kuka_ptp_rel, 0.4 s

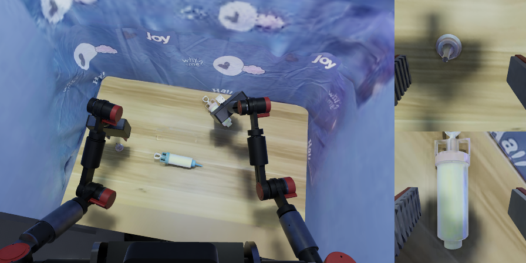R joints 153 -102 -89 -48 -3 84 -34, 625 -157 122, 45 12 -89, 62 -75 21, 59. L joints -128 -107 104 -82 4 121 -13, 487 275 110, 2 -2 -100, -11 -99 2, 64. Camera 62 -34 1238, 37 -1 -93, 1 -100 2

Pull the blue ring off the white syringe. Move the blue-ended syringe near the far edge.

R: GRIP(59.8)
L: PTP_REL {A1 1.76, A2 1.44, A3 7.52, A4 0.06, A5 -11.46, A6 -7.61, A7 17.51}
L: GRIP(63.9)
